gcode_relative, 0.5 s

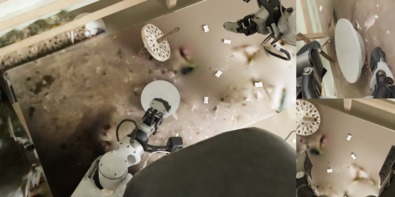R 449 -340 239, 69 26 -68, 36 -93 0, 110. L 307 -70 44, 46 -78 -42, -38 26 -89, 74. Camera 193 21 981, 17 -7 -98, -37 -93 0

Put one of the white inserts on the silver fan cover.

T1 G91 G1 X-1.2 Y-14.9 Z-70.4 A-13.5 B22.8 C16.3 S60.7
T2 G91 G1 X-17.8 Y94.3 Z25.5 A0.0 B0.0 C0.0 S74.2
